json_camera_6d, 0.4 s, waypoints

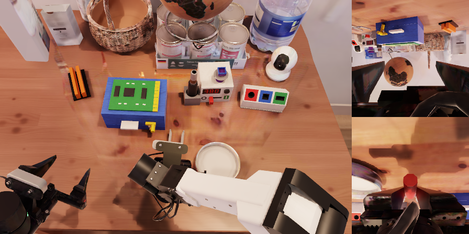R -7 128 775, 6 -15 99, -99 -9 5, 20. L -246 115 655, 31 -59 74, -94 -33 13, 87. Camera 778, 1 -49 -87
{"right": {"position": [-0.007, 0.128, 0.775], "rotation": [-0.082, 0.984, 0.158, -0.995, -0.090, 0.046], "gripper": 0.020}, "left": {"position": [-0.246, 0.115, 0.655], "rotation": [-0.164, 0.736, 0.657, -0.936, -0.327, 0.133], "gripper": 0.087}}

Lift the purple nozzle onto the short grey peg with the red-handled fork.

{"right": {"position": [-0.006, 0.139, 0.801], "rotation": [-0.097, 0.978, 0.185, -0.993, -0.108, 0.052], "gripper": 0.000}, "left": {"position": [-0.246, 0.115, 0.655], "rotation": [-0.165, 0.736, 0.657, -0.935, -0.328, 0.133], "gripper": 0.087}}
